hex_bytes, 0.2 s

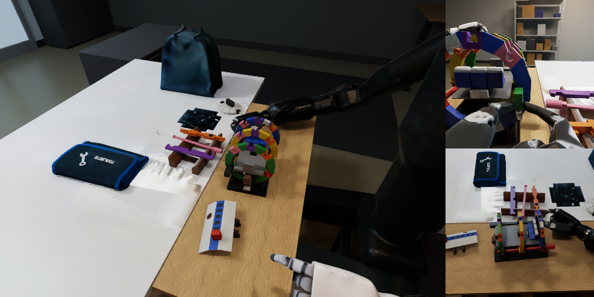R 56 493 673, -26 0 -96, -96 -1 26, 8, tips 9 96 175, 10 126 185, -6 89 119, -24 94 123, -44 99 121. L 100 424 220, -61 50 62, -71 -69 -15, 37, tips -14 98 176, -12 157 180, 3 103 116, 23 104 115, 41 111 118. Camera 570, 0 63 77, 100 0 0

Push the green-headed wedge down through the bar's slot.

82080A7F57FB80B7E592F8008008007FE82B81380080080080080080080080080080080080080080080087B800800800800800800800800800800800800800800800
